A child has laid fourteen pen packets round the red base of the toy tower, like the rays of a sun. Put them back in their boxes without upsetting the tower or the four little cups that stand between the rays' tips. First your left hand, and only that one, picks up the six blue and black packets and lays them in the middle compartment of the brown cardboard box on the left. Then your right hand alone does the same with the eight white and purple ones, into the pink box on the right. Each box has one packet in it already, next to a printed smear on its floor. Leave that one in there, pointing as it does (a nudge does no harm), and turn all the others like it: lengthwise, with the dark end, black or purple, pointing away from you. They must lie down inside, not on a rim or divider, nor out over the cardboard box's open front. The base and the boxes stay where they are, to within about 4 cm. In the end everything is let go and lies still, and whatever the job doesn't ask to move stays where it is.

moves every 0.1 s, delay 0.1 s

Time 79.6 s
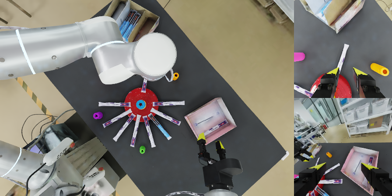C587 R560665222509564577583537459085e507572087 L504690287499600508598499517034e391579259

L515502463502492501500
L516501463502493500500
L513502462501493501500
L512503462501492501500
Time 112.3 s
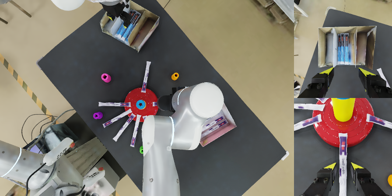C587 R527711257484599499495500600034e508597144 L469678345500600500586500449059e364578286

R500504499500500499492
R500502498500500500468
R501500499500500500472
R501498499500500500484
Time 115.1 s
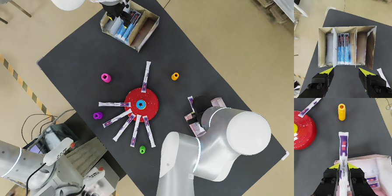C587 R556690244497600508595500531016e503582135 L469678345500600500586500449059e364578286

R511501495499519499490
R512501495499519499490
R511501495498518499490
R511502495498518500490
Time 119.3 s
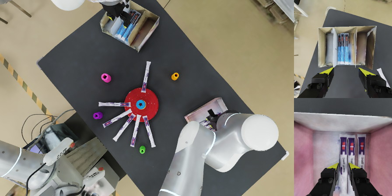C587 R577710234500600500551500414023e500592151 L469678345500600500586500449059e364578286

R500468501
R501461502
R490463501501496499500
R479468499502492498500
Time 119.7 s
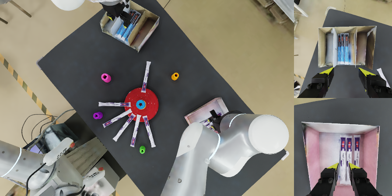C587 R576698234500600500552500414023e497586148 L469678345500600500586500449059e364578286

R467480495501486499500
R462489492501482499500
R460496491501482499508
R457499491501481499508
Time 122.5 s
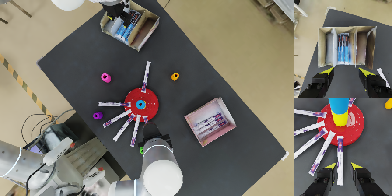C587 R505701220495599515596500529034e491563116 L469678345500600500586500449059e364578286

R493503499
R493503499
R495502499
R497501500
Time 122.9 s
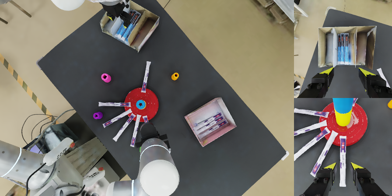C587 R503702220495599515596500529034e490563117 L469678345500600500586500449059e364578286

hold
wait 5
R499508501
R499515502500501500500
R499524500
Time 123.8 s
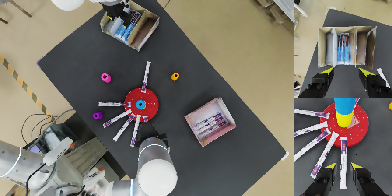C587 R502703222495599516596500529034e490563120 L469678345500600500586500449059e364578286

R500527499
R500523498
R501516498
R501509499499501500492
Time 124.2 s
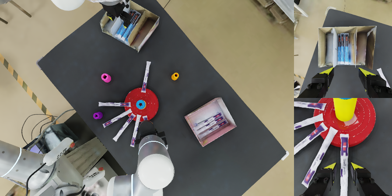C587 R502711222495599515596500529034e490566126 L469678345500600500586500449059e364578286

R501504500500501500492
R502501500500500500468
R501500499500500500472
R501498500500500500484
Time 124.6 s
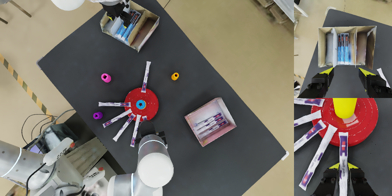C587 R502712222495599515596500528016e490566127 L469678345500600500586500449059e364578286

R501496500500500500484
R501485500500500500484
R500475501
R510464507501504500490
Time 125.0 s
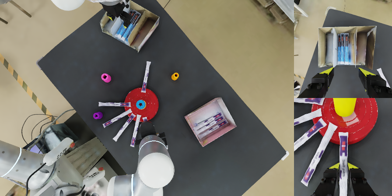C587 R502709220495599513596501528016e490565124 L469678345500600500586500449059e364578286

R520460510501507500490
R528462514501513499490
R529467514501517499490
R532475513500518499490
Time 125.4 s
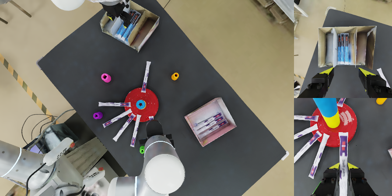C587 R510697223498599512599501512016e489562119 L469678345500600500586500449059e364578286

R536480512499518499490
R539487512499518499490
R539492513499518499490
R539498511498519500490
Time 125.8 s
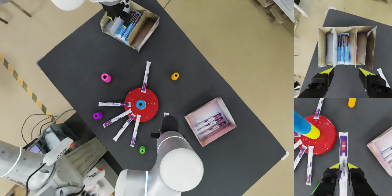C587 R523691226501599510599500486016e487563122 L469678345500600500586500449059e364578286

R540500511498519500490
R540501511499518500490
R540501511499518500490
R540502510498519500490
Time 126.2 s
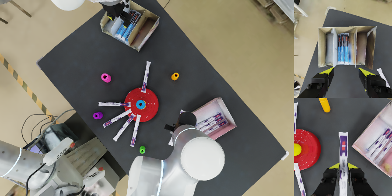C587 R537692230502600507592501460016e488566129 L469678345500600500586500449059e364578286

R541502511498519500490
R540502511498518500490
R540502511499518501490
R541502511499518501490
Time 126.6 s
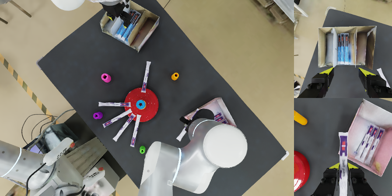C587 R551693233502600503578500438016e490571138 L469678345500600500586500449059e364578286

R541501511499519501490
R527501508500511500490
R524501508500510500490
R522503506499514501490
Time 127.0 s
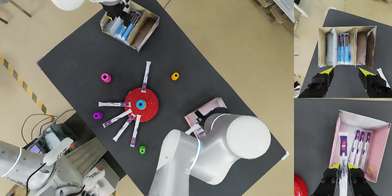C587 R561693236501600501564500423016e492578144 L469678345500600500586500449059e364578286

R521502506500511500490
R518502505500507500490
R515503504500507501490
R514503504500506501490
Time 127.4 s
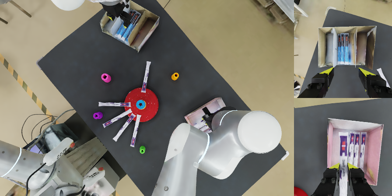C587 R568694238501600500553500415016e494582148 L469678345500600500586500449059e364578286

R512503503500503500490
R509503503
R507503502
R506503501
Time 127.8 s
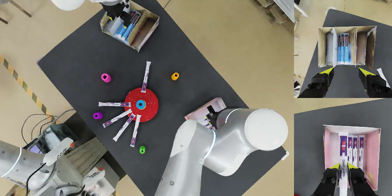C587 R572695239501600500551500414016e495585150 L469678345500600500586500449059e364578286

R506503502
R505503502
R505503502
R503502501
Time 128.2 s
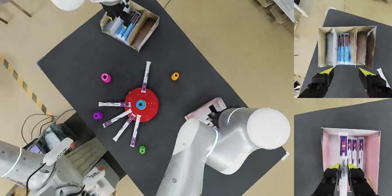C587 R574696239501600500551500414016e496587150 L469678345500600500586500449059e364578286

R502501501
hold
hold
hold
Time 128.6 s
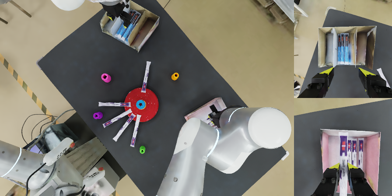C587 R574696239501600500551500414016e497588151 L469678345500600500586500449059e364578286

hold
R500505500
R500510501
R500519500
R499527500
R498529498
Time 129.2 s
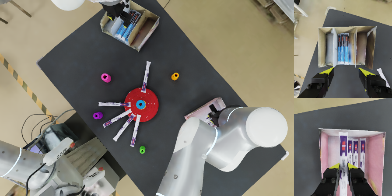C587 R575701240501600501551500414016e497590152 L469678345500600500586500449059e364578286

R498528497
R498518498
R499512499
R499509500
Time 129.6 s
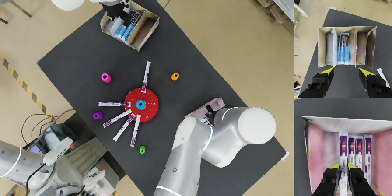C587 R575709239501600500551500414016e498593154 L469678345500600500586500449059e364578286

R499506500500500500514
R499504500500501500507
R500500500500501500505
R500497499
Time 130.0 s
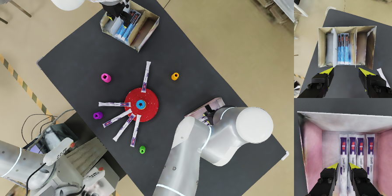C587 R574710240501600500551500414023e498593154 L469678345500600500586500449059e364578286

R500488499
R500479500
R501481502
R502489502
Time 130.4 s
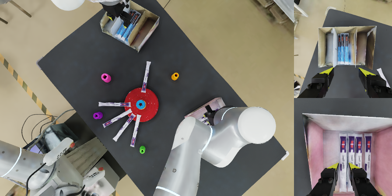C587 R574706239500600500551500414023e498592153 L469678345500600500586500449059e364578286

R502496500
hold
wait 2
R501485499
R501471500
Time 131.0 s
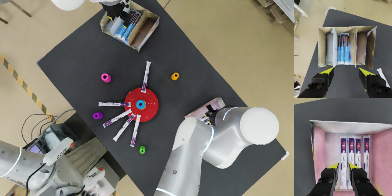C587 R574705239500600499550499414023e497590152 L469678345500600500586500449059e364578286

R490466500500495500500
R478469499501491500500
R466481496501486501500
R460490494500482501500
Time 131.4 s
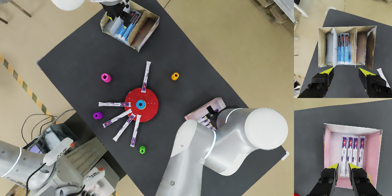C587 R568694238501600500560500420023e495583147 L469678345500600500586500449059e364578286

R460496492499480501508
R460498492499480501508
R466500493499481502509
R470500494499480502505
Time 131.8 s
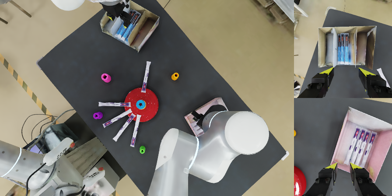C587 R555693235500600499580499440032e492576141 L469678345500600500586500449059e364578286

R477500496500480501500
R479500497500481501500
R481501497499481501500
R482501497499481501500
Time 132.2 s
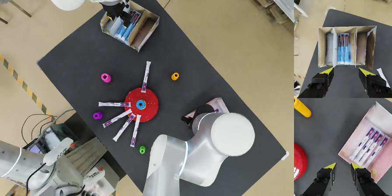C587 R548693233500600497594499465034e493573137 L469678345500600500586500449059e364578286

R483501498499481501500
R483502497500480501500
R484503497500481501500
R483503496499481501500
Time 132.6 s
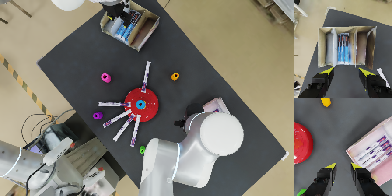C587 R542693233500600497600500493034e493572134 L469678345500600500586500449059e364578286

R484503496499481500500
R483502497499481500500
R483503496499481501500
R483502497499481501500
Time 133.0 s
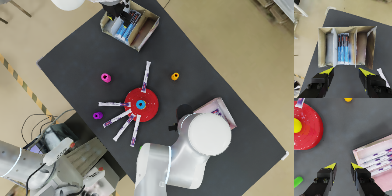C587 R537693231502600495598499521034e494571131 L469678345500600500586500449059e364578286

R484503496499481500500
R484503497500480500500
R483503496499480501500
R483503495499481501500
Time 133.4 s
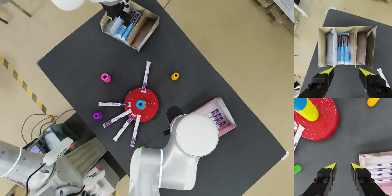C587 R532694230503600495588500548034e495571128 L469678345500600500586500449059e364578286

R484502496499481500500
R483503496500481500500
R483503496500481500500
R484503495499481500500
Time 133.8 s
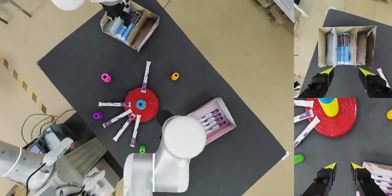C587 R526694229506600495571499570034e496570125 L469678345500600500586500449059e364578286

R484503496499481500500
R484502497500481500500
R483503496500481500500
R483503495499481500500
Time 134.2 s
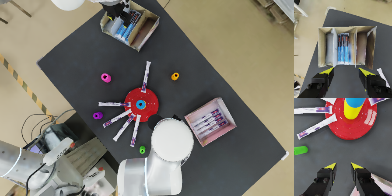C587 R521695228508600496549499587034e497570122 L469678345500600500586500449059e364578286

R484503495499480500500
R484502496500480500500
R484503496500481500500
R484503495499481500500
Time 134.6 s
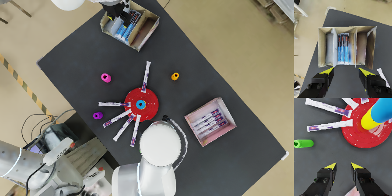C587 R516695227510600498522500598034e498570119 L469678345500600500586500449059e364578286

R484503495499481500500
R484502496500481500500
R484503496500481500500
R484503496500481500500
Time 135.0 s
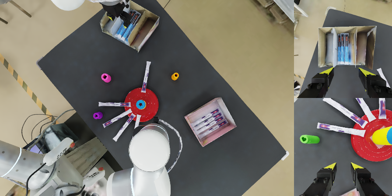C587 R510696226511599500494500600034e499570116 L469678345500600500586500449059e364578286

R484503496500481500500
R484503495500481500500
R484503495500481500500
R484503495501481500500
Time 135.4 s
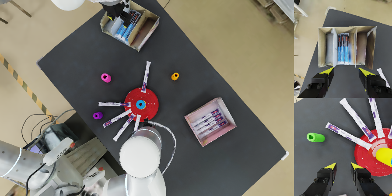C587 R505697225511599504466501594034e501570113 L469678345500600500586500449059e364578286

R484502495501481500500
R484503494500481500500
R484503495500481500500
R484503496500481500500
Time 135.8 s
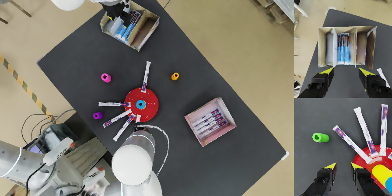C587 R499697224511599507441500581034e502571110 L469678345500600500586500449059e364578286

R484503496500481500500
R484503496501481500500
R485503496501481500500
R485504495500481500500
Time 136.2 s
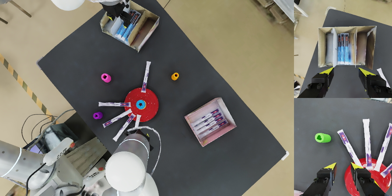C587 R494698223509599511421500561034e504572108 L469678345500600500586500449059e364578286

R485505495500481500500
R485505496501483500500
R490504497501490501500
R492504497500491501500
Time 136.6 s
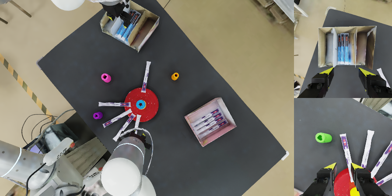C587 R489699222507599514409500542034e505573107 L469678345500600500586500449059e364578286

R493503498500489500500
R492503498500490500500
R493503498500492500500
R494503499500493500500
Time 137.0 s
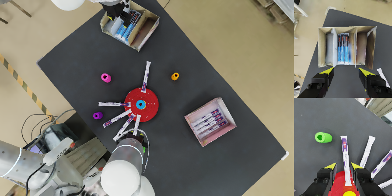C587 R487700222505599515404501529034e506573106 L469678345500600500586500449059e364578286

R493504499500493501500
R493504499501493501500
R495503498500496500500
R497503497
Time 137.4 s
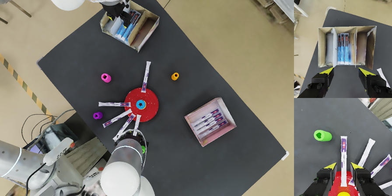C587 R485701221504599516402500521034e507574107 L469678345500600500586500449059e364578286

R498501499
R498501500
R498501500
R498501500
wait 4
R500508502
R501516505501501501500
R503524504
